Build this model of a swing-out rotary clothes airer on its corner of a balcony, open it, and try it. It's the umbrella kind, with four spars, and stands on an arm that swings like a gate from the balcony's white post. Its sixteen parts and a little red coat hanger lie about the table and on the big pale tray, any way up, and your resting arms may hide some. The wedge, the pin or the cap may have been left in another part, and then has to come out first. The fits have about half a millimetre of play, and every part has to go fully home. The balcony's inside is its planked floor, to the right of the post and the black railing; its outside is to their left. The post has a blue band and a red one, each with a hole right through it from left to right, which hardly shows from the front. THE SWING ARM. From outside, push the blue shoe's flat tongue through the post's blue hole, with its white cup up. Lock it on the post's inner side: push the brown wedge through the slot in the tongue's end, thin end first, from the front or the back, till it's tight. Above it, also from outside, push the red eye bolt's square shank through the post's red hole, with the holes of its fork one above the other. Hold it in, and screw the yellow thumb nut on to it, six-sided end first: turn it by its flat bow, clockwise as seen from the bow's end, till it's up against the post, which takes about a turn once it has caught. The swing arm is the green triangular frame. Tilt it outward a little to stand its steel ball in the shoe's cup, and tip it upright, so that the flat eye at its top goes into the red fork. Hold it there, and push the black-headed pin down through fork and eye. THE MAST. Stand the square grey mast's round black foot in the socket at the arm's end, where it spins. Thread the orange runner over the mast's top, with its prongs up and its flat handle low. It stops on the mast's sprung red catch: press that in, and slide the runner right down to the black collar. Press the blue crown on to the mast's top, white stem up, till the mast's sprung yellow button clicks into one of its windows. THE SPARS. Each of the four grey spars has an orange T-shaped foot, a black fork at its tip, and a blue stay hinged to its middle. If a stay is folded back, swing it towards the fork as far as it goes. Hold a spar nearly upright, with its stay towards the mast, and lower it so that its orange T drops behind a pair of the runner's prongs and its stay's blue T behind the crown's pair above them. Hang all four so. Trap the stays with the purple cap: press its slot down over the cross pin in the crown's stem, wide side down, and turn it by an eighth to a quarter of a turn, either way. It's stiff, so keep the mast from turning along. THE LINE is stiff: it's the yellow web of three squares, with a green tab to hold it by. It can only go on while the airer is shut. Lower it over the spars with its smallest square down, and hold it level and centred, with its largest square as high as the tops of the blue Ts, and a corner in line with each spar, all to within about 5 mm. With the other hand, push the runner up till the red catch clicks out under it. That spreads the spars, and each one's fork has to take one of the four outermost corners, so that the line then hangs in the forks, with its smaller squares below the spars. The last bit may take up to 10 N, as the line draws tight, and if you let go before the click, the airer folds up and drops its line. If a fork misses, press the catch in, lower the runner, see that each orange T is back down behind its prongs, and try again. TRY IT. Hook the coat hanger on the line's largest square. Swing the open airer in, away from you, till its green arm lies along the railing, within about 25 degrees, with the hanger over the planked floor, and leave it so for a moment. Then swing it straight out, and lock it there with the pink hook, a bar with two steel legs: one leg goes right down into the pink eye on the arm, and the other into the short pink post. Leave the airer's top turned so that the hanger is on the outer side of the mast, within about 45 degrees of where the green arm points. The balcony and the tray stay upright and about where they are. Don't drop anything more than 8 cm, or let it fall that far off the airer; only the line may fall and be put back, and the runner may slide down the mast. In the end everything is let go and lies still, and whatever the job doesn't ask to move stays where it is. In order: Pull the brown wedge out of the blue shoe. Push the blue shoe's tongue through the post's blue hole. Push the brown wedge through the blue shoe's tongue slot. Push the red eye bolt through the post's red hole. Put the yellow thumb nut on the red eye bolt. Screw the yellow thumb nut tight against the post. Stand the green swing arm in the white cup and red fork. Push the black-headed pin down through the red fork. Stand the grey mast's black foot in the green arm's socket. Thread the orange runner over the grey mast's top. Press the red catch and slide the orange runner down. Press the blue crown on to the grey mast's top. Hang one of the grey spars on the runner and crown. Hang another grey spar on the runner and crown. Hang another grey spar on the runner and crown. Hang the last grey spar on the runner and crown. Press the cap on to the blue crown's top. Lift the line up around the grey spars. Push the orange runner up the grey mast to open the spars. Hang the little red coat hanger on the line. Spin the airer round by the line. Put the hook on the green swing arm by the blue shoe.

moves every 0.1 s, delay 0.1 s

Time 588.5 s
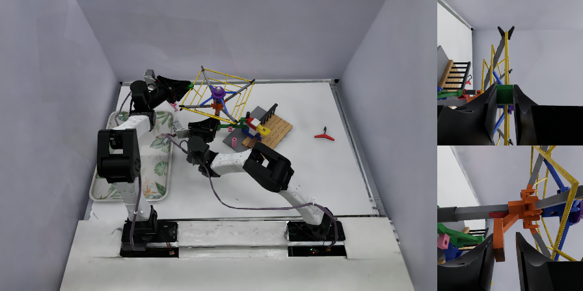C560 R498700400518498598500400498025 L474678425569502573501400502018

R497514476498501498500 L498503500
R496515470498501497500 L498503500
R504512468496498495500 L498503501
R512508469495496493500 L496503503
